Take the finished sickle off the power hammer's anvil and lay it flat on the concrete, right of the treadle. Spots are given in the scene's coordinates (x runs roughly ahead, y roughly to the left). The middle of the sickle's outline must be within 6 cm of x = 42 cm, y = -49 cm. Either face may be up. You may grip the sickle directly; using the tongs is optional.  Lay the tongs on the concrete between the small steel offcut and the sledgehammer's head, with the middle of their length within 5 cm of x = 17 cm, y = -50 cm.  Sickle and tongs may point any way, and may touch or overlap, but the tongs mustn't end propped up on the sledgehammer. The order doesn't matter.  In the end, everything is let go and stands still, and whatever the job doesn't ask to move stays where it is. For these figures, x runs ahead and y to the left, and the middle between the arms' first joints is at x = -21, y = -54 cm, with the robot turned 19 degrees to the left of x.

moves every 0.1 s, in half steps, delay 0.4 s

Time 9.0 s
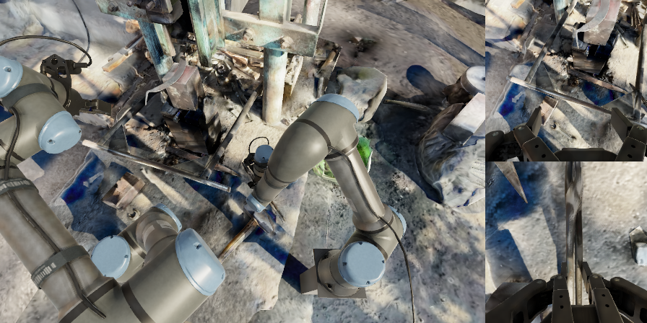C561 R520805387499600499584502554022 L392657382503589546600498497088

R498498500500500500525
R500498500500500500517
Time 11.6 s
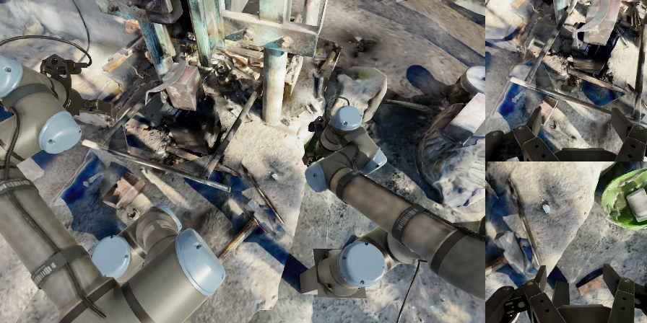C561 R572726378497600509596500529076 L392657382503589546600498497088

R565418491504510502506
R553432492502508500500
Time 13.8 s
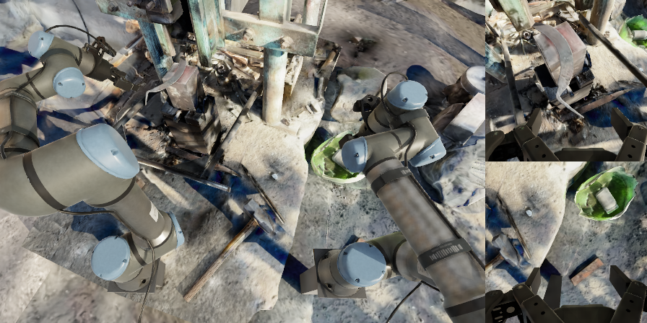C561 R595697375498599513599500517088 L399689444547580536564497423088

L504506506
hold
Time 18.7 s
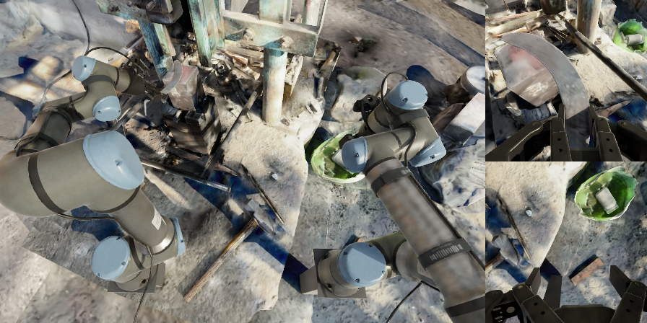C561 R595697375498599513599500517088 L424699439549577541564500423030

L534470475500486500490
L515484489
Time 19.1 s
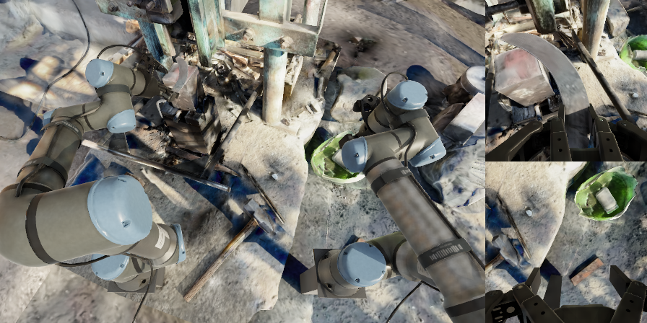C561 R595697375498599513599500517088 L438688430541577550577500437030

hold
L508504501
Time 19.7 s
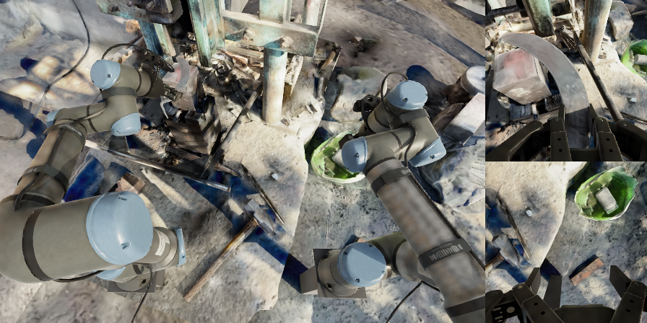C561 R595697375498599513599500517088 L441685427538577552580500440030

L645578486491488507490
L664584474493486507490
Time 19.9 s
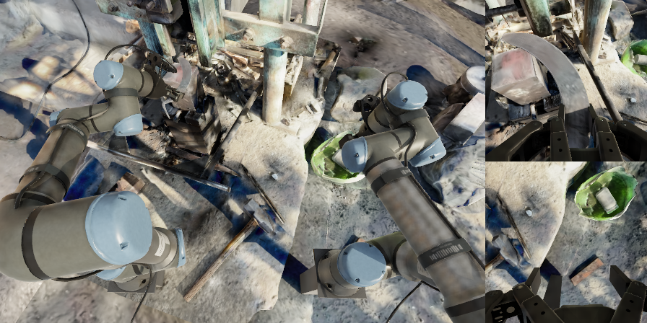C561 R595697375498599513599500517088 L444687427538577551580500441030

L677586457497484506490
L682584443500484504490
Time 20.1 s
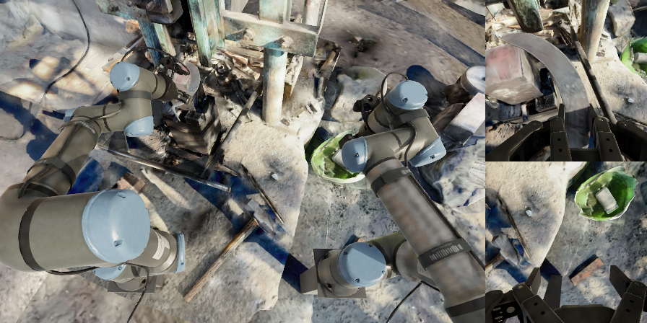C561 R595697375498599513599500517088 L453692427535580549582499442030

L683580427504482502490
L673574413506482500490
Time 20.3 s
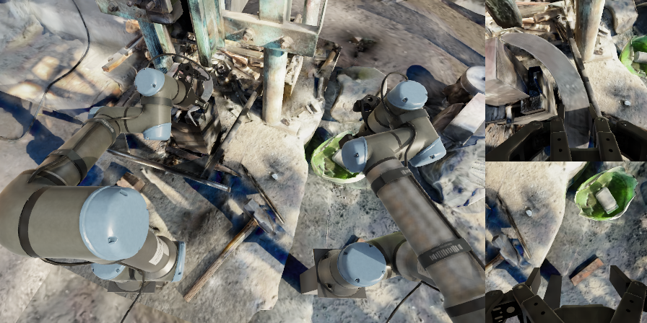C561 R595697375498599513599500517088 L466699426532582548584499446030

L659564407510484497490
L637554406511486493490
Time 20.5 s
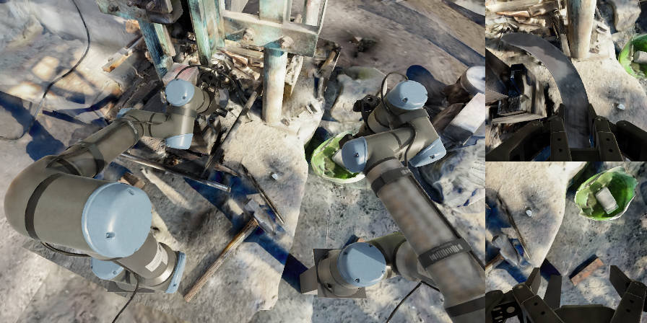C561 R595697375498599513599500517088 L482707422528583549586500450030

L613544412509488493490
L582532427507490493490
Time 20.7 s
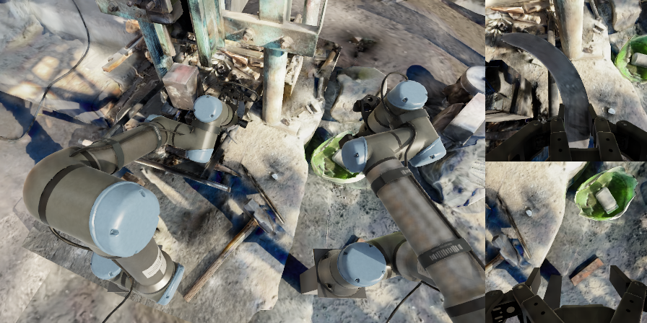C561 R595697375498599513599500517088 L499714415525582551589501455030

L550520452506494496490
L522508480
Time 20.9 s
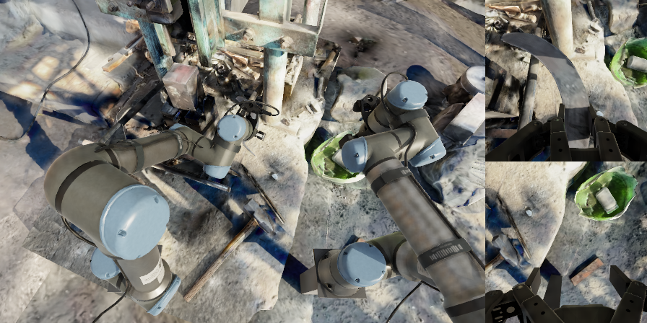C561 R595697375498599513599500517088 L513719407523580555591502459030

L506504496
hold
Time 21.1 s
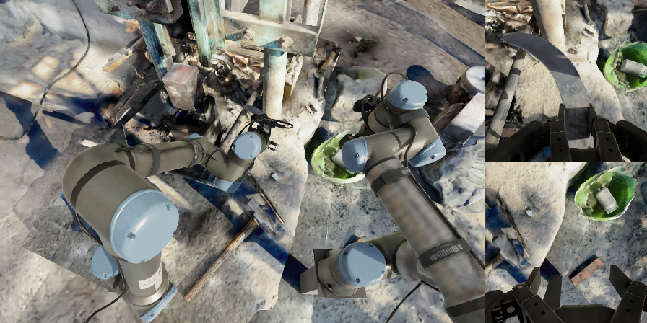C561 R595697375498599513599500517088 L522723399523578558593501463030

hold
hold
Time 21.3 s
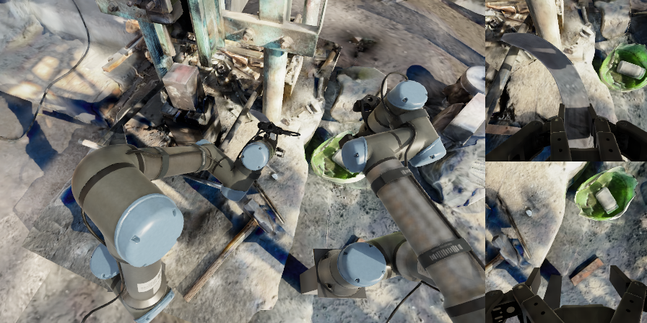C561 R595697375498599513599500517088 L526725395523577560593500465030

L504506506
L514520523498494500490
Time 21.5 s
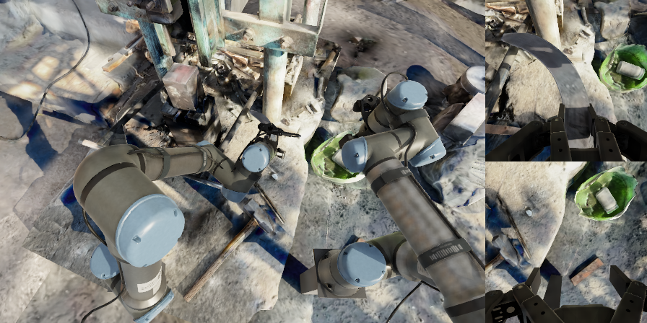C561 R595697375498599513599500517088 L527725394523576560594500465030

L530544546496486500490
L544570569496478500490
L553598582496474500490
L558624592496470500490
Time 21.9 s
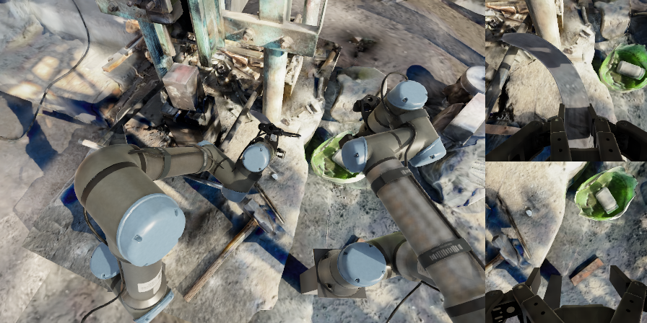C561 R595697375498599513599500517088 L527726395523577560594500465030

L558646594496468500490
L556666590498466502490
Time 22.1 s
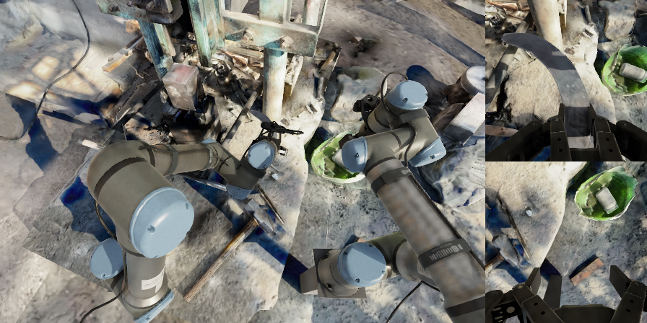C561 R595697375498599513599500517088 L529728398521577560595500468030

L547678580500466502490
L538684567502466502490
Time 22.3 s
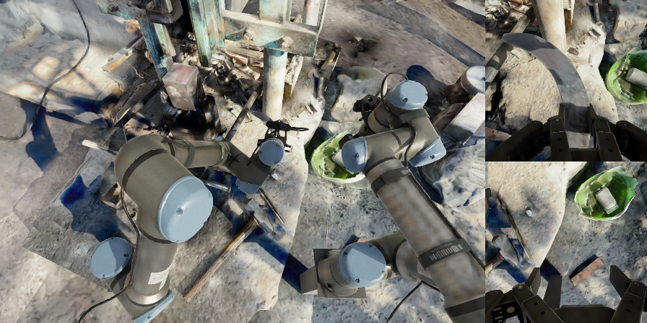C561 R595697375498599513599500517088 L535739408514578561598499478030

L526682552502468502490
L519668539504472502490
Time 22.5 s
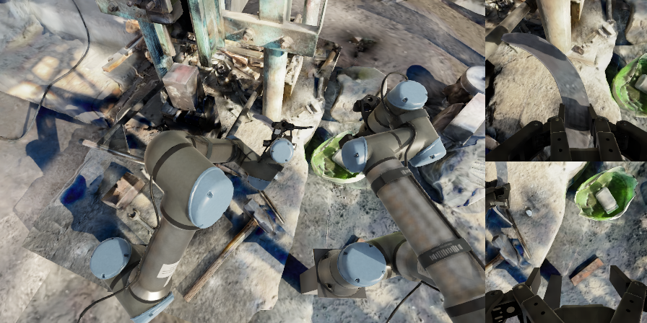C561 R595697375498599513599500517088 L540752416508579561599499488030

L510646527504478500490
L503612518504484500490
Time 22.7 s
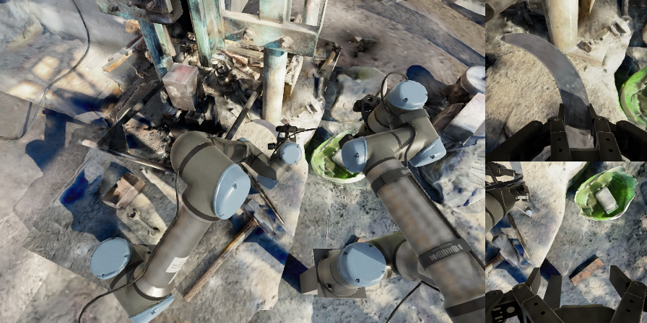C561 R595697375498599513599500517088 L545769424501579562600500499030

L501570508502490500490
L500532502
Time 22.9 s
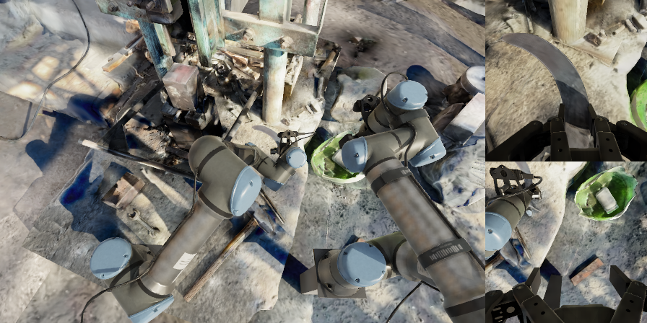C561 R595697375498599513599500517088 L547785428494578562600500509030

L500508500
hold
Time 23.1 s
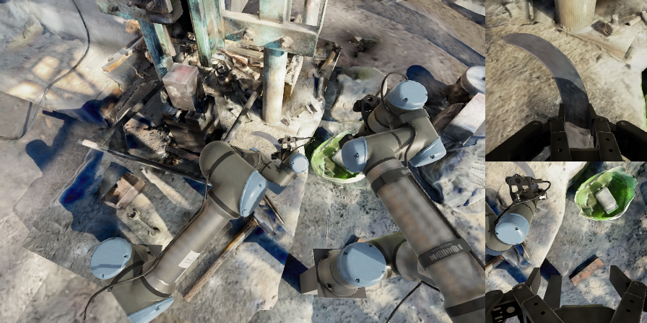C561 R595697375498599513599500517088 L548797431490577563599500516030

hold
hold
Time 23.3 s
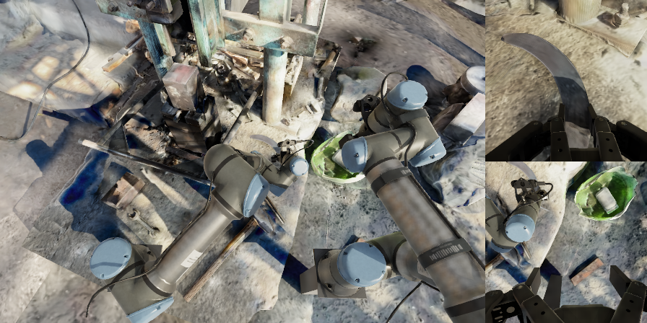C561 R595697375498599513599500517088 L548803431488577563598500519030

L500512500
L498520498
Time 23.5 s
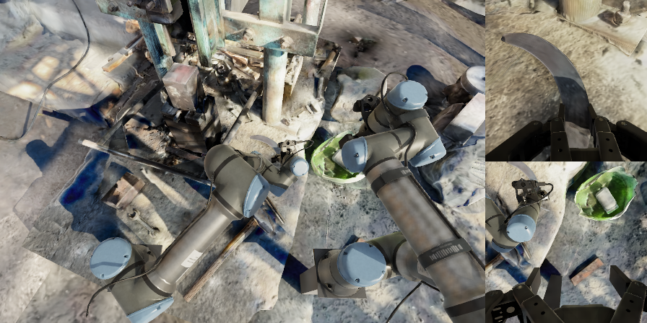C561 R595697375498599513599500517088 L548804431488577563598500519030

L498526498
L498524500
L500516500500498500527
L500506500500498500527
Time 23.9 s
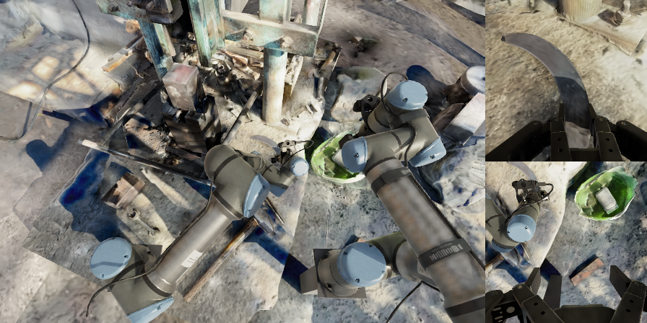C561 R595697375498599513599500517088 L548805431488577563598500519030

L500498500500498500527
L502498500500500500518
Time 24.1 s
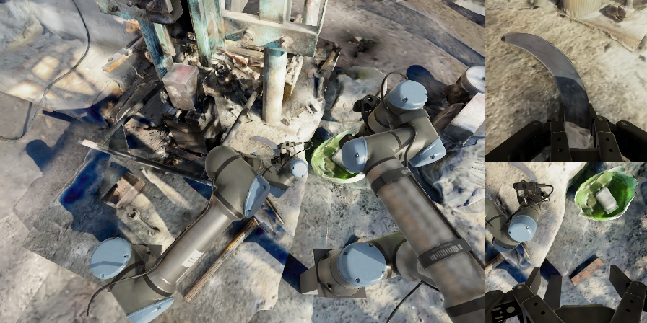C561 R595697375498599513599500517088 L548807431488577563598500519030

L502484498500500500506
L502468494
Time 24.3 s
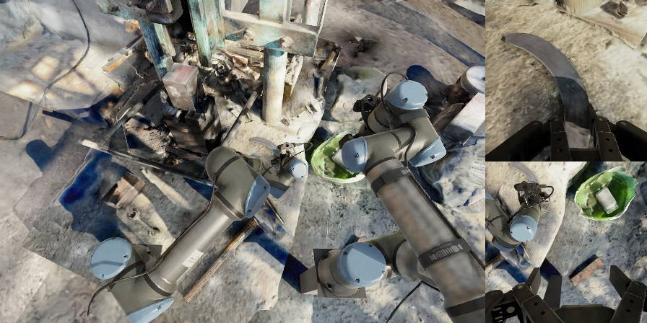C561 R595697375498599513599500517088 L547809431487577563598500519034

L505434482500500500505
L506410473500500500505
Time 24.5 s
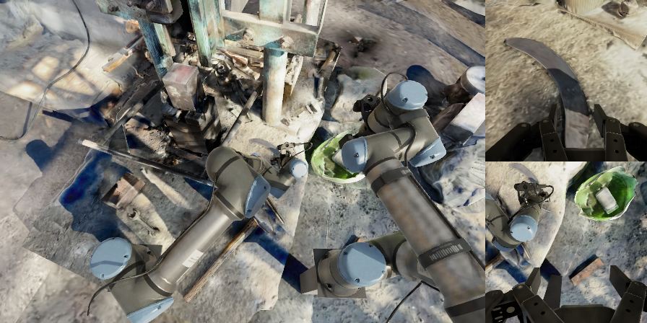C561 R595697375498599513599500517088 L547809431487577563598500520053

L509388461500500500517
L510384455500500500512
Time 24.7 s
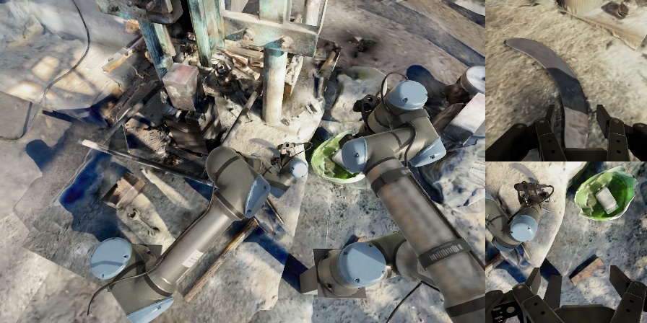C561 R595697375498599513599500517088 L548807431487577563598500520056

L511400457500500500518
L507418465500500500506
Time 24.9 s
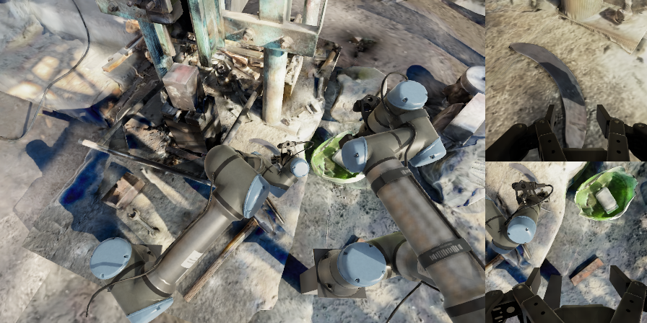C561 R595697375498599513599500517088 L548802429487577563598501520059

L503456482500500500506
L501480492
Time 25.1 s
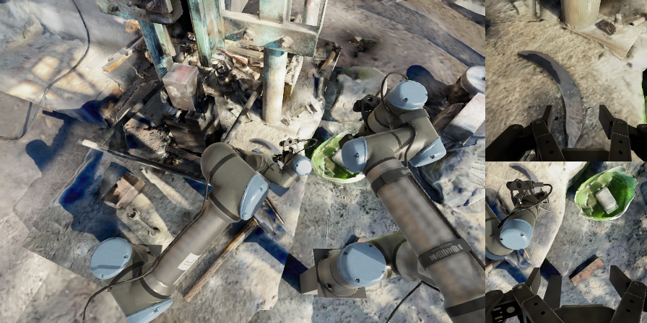C561 R595697375498599513599500517088 L549792426487577563598501520068

hold
hold
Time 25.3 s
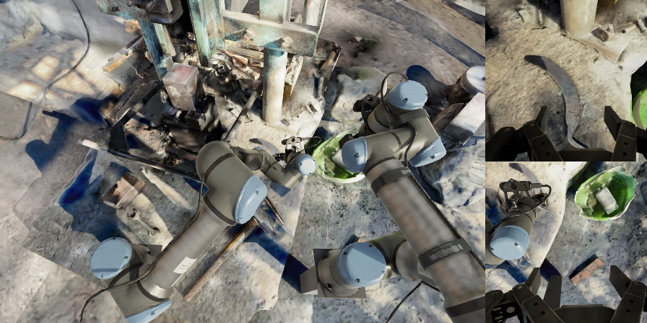C561 R595697375498599513599500517088 L550783422487577563598501519077

hold
hold
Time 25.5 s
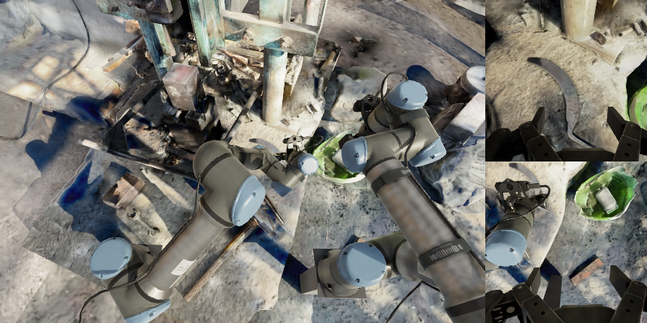C561 R595697375498599513599500517088 L550779420487577563598501519080

hold
hold
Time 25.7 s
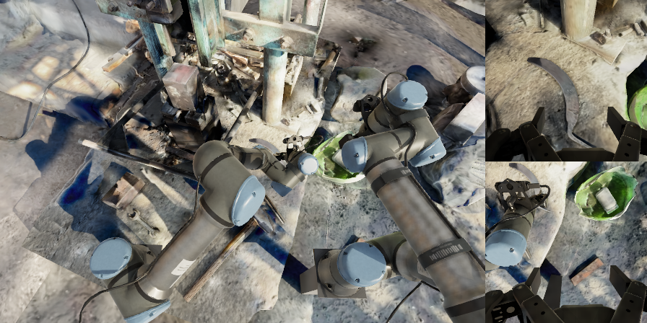C561 R595697375498599513599500517088 L550779420487577563598501519080

hold
hold
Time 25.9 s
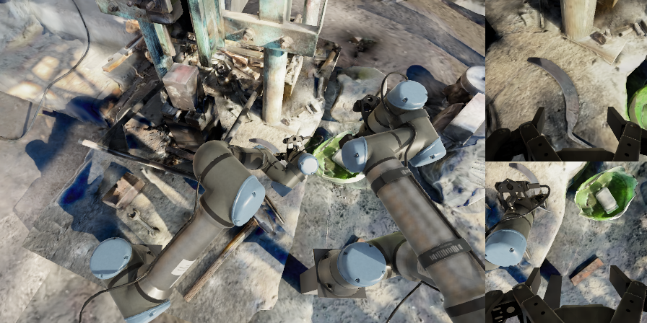C561 R595697375498599513599500517088 L550779420487577563598501519080

hold
hold
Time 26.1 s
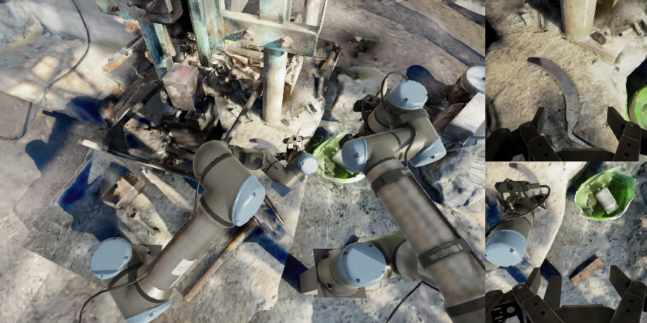C561 R595697375498599513599500517088 L550779420487577563598501519080

hold
hold
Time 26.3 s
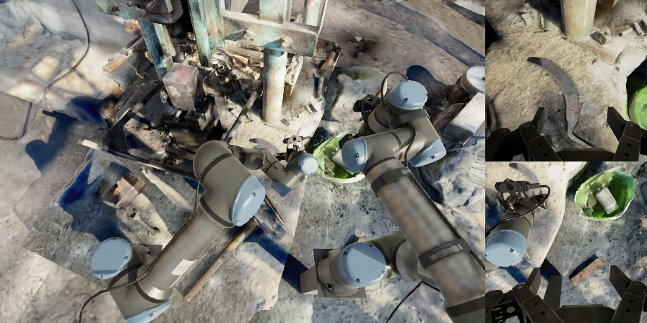C561 R595697375498599513599500517088 L550779420487577563598501519080

hold
hold
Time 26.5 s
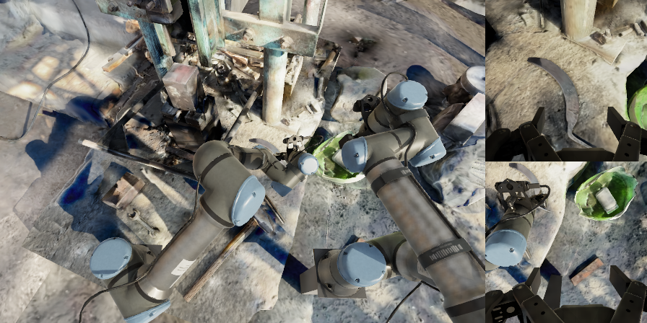C561 R595697375498599513599500517088 L550779420487577563598501519080

done
